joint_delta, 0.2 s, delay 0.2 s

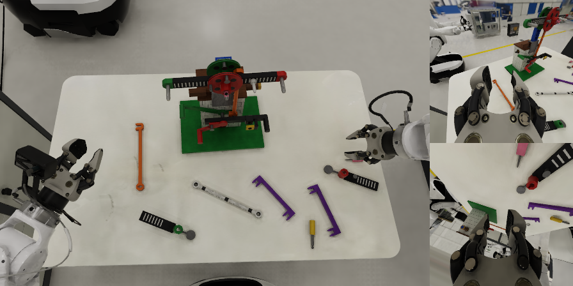R joints -28 -23 17 -87 109 57 -8, 487 -326 123, 33 39 -86, -93 -1 -36, 33. L joints 112 -50 -109 -115 43 -27 -12, 459 306 261, 86 -51 -4, -51 -86 0, 41. Camera 186 53 897, 39 -2 -92, -6 -100 0

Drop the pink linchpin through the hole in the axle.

R758433143606589502491501 L500500500500500500500499
